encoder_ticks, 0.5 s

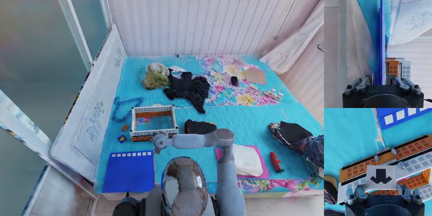R joints 28 76 -61 103 -43 -19 -87, 533 71 214, 64 2 -76, 24 94 22, 70. L joints 123 -64 -20 -102 -120 -17 54, 185 305 6, 99 10 -10, 10 0 99, 33. Camera -120 66 1236, 67 -1 -74, -2 -100 0
2365,2915,1358,3219,1554,1829,1058,70,3451,1325,1823,888,686,1852,2665,33

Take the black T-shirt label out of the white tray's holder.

2345,2782,1467,3235,1786,1713,1081,55,3451,1325,1823,888,686,1852,2665,32
